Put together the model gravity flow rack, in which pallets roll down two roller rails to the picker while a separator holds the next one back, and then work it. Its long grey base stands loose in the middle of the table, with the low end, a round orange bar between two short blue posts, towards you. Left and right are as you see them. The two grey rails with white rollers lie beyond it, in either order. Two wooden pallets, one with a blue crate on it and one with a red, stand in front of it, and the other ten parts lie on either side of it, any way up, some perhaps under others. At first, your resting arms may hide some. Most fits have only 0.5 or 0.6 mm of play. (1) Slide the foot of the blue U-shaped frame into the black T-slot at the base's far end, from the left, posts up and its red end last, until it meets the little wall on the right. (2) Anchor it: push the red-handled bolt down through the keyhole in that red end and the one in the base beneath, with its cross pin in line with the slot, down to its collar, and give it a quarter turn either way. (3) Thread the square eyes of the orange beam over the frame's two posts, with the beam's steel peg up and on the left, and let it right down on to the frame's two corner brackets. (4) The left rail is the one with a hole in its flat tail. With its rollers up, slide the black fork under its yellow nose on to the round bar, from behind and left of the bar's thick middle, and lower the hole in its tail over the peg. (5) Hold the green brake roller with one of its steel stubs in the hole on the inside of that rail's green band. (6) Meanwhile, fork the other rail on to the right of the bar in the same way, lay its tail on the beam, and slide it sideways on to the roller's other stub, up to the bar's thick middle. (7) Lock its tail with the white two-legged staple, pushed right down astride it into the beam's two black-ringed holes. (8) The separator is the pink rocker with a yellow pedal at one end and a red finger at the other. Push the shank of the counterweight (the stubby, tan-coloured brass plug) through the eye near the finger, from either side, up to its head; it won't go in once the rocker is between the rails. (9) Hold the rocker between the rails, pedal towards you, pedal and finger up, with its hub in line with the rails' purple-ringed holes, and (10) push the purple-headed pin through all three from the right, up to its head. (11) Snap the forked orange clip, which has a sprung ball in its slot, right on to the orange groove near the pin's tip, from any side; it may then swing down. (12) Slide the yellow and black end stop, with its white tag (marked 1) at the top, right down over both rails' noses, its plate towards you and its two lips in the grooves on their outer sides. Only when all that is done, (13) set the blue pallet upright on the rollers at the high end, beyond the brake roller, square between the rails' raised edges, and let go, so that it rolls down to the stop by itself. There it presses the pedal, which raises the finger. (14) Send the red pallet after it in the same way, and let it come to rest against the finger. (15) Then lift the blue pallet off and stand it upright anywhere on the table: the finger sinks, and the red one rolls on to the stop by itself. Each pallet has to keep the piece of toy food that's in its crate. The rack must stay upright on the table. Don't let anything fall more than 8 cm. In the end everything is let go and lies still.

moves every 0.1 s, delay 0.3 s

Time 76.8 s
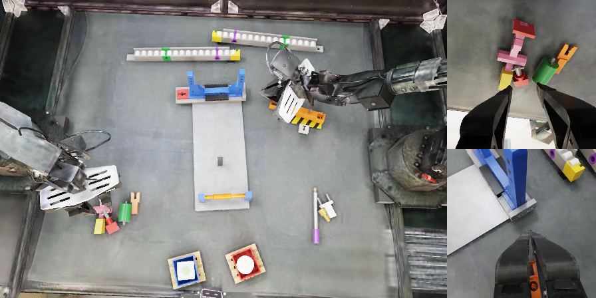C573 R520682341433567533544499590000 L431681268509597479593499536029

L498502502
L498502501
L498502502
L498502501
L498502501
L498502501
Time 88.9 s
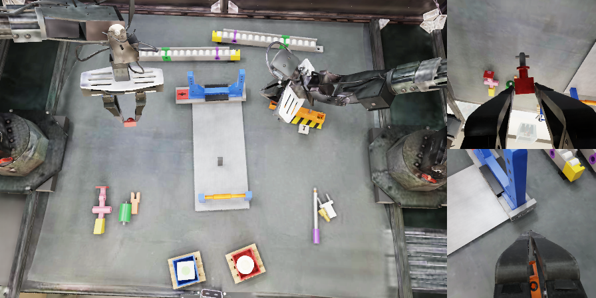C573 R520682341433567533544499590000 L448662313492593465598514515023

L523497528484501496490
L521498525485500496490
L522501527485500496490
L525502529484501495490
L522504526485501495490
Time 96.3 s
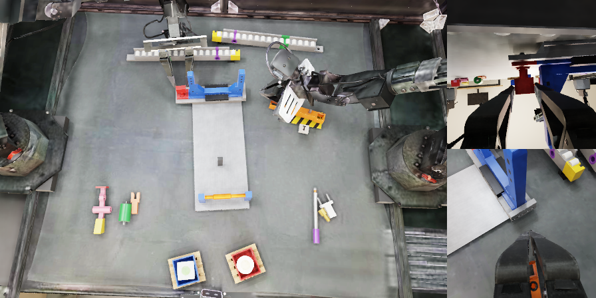C573 R520682341433567533544499590000 L471682343511560421599499513023

L500501500500479500490
L500501500500479501490
L500501500500478501490
L500501500500478501490
L500501500500478500490
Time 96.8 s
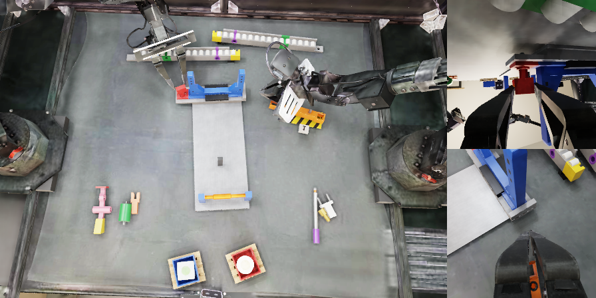C573 R520682341433567533544499590000 L471682343534560428591499542023

L500502500500478501490
L500501500500478501490
L501501500500478501490
L501501499499478500490
L500502500499478500490
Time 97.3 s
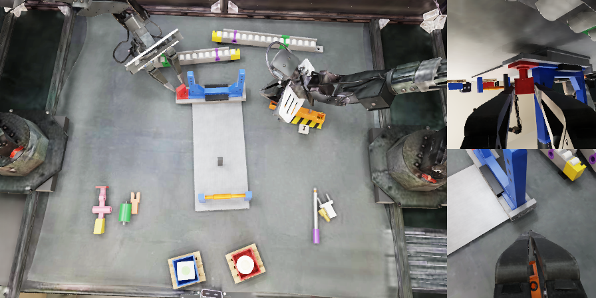C573 R520682341433567533544499590000 L471682343555561442573499568023

L500501500499478500490
L501502500500479500490
L501501500500479500490
L501501501500478501490
L501501500499478501490
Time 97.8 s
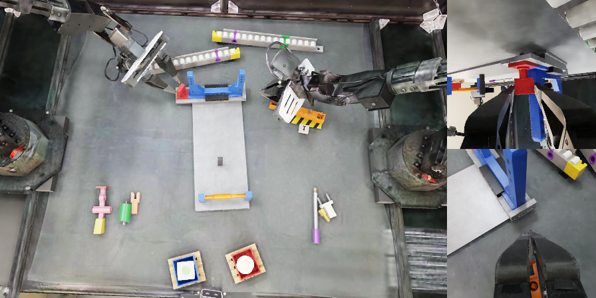C573 R520682341433567533544499590000 L470682342570560462548499588023

L501502500499478500490
L501502500499478500490
L501501500499478500490
L500501500498481500490
L500501501498484500490
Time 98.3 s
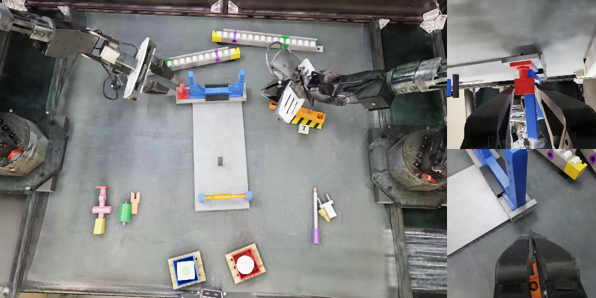C573 R520682341433567533544499590000 L470682342578561487518498598023

L501501501498490500490
L501501501498495500490
hold
hold
hold
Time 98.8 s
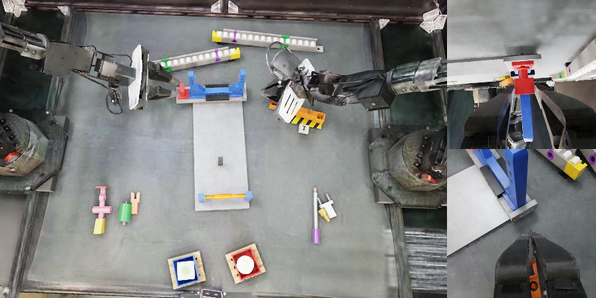C573 R520682341433567533544499590000 L471682342579561504496499600023

L500500500499499499514
L500499500500500500513
L501499499500500500511
hold
L501498499
L501498499
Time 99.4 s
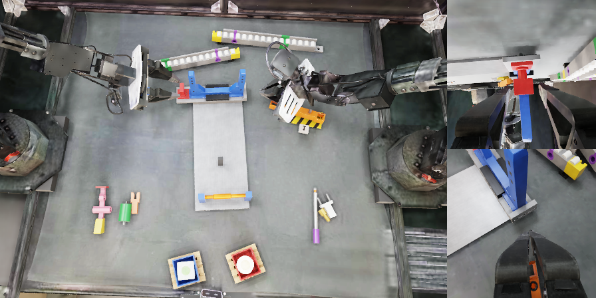C573 R520682341433567533544499590000 L471682342579561505495499600034

L502498499
L502498499
L496495499
L491491499
L484489498
L480489499
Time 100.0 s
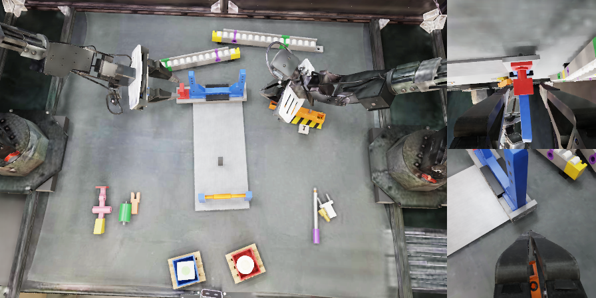C573 R520682341433567533544499590000 L471682342579561505495498600035

L479489498
L480489498
L486495498
L493500499
L497503499
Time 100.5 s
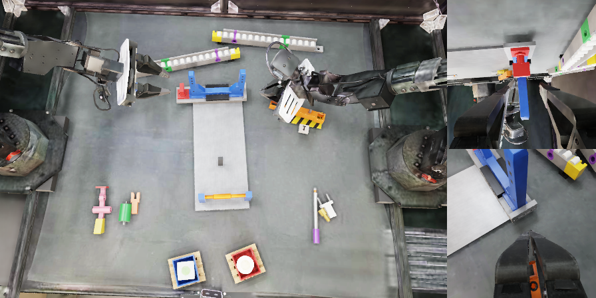C573 R520682341433567533544499590000 L465675342580560505495499600035

L497504498
L498504499
L497504499
L498503499
hold
hold
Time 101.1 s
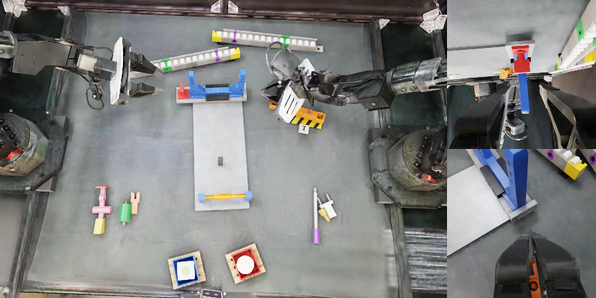C573 R520682341433567533544499590000 L462674342579561504496498600035

hold
R504500499498500496540
R507498499496500491540
R510494500494499486529
R512492500493499483510
R516492500492499481500
R518491500492500481500
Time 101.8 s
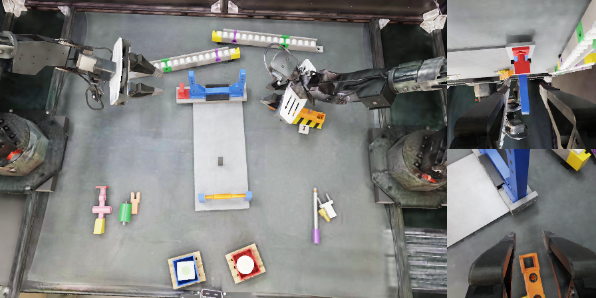C573 R522683340439573530543499590035 L462675342579561504496498600035

R518492499492499480500
R518494499491498480500
R518495500490498481500
R518498499490497481500
R517499497489497481500
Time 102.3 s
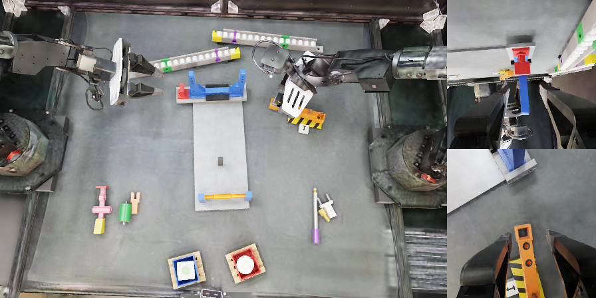C573 R530681338464592517539498592040 L462675342579561504496499600035

R517500495488497482500
R511500497492498488500
R509498498493498490500
R508498498493498491500
R508497499493498492500
